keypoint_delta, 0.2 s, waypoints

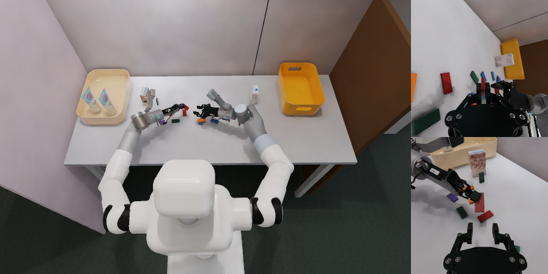R -50 1097 800, -86 35 37, 43 8 90, 35. L -136 1095 822, 74 32 60, 47 -87 -12, 6. Camera 1184, -1 87 50, 100 1 0

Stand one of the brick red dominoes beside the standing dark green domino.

R520503497502504508506504506 L480494503481526511482512510
